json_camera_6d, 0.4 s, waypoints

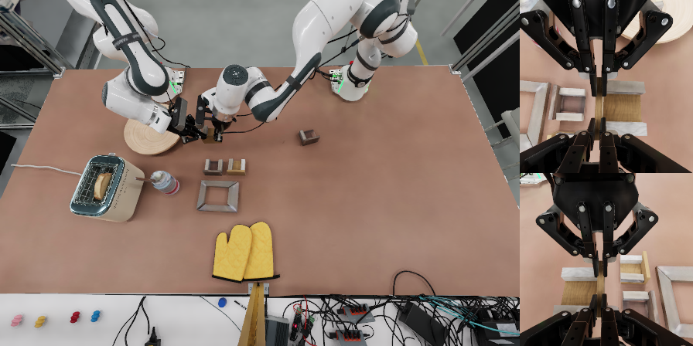R -241 -157 870, 64 24 73, 3 94 -34, 10. L -186 -157 872, -35 32 88, -1 -94 34, 10. Camera 931, -1 -35 -94
{"right": {"position": [-0.241, -0.157, 0.870], "rotation": [0.770, -0.237, -0.592, 0.028, 0.940, -0.339], "gripper": 0.010}, "left": {"position": [-0.186, -0.157, 0.872], "rotation": [-0.937, -0.109, -0.332, -0.011, -0.940, 0.340], "gripper": 0.010}}

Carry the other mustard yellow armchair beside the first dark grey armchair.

{"right": {"position": [-0.253, -0.138, 0.898], "rotation": [0.759, -0.222, -0.612, -0.011, 0.936, -0.353], "gripper": 0.000}, "left": {"position": [-0.197, -0.134, 0.902], "rotation": [-0.945, -0.120, -0.305, 0.007, -0.938, 0.348], "gripper": 0.000}}
